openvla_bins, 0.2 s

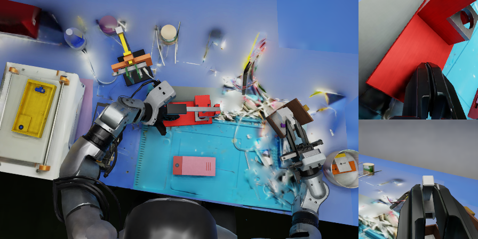R 274 7 761, -34 -94 -2, 94 -34 -7, 10. L -9 -10 863, 71 8 70, 49 66 -57, 0. Camera 873, 1 -14 -99

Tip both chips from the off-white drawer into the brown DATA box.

120 127 128 126 148 113 0 128 128 128 128 128 128 0
